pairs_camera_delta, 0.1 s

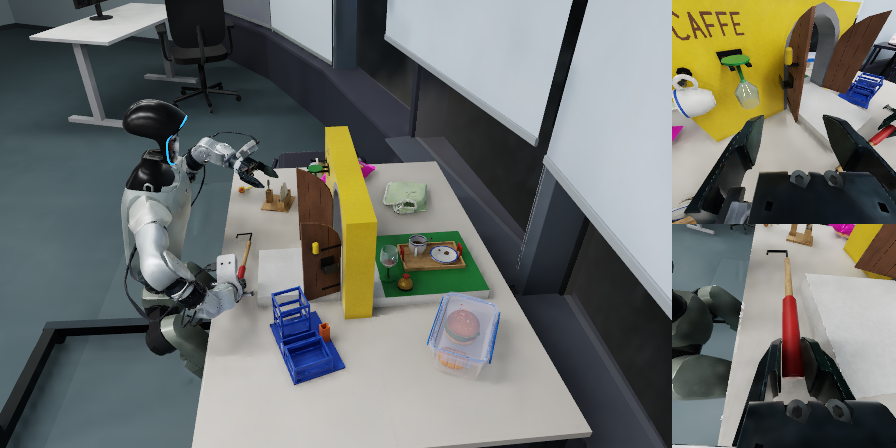R -258 158 1297, 4 -9 100, 100 -9 -5, 18. L -200 -127 1445, 84 48 -23, -49 50 -72, 64. Camera 909, 0 -82 -57

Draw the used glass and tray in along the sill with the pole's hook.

R: position x=+7 y=-22 z=-18 rotation rx=+2.7 ry=+7.7 rz=-8.5 grip=-18 | L: position x=+0 y=+0 z=+0 grip=+2
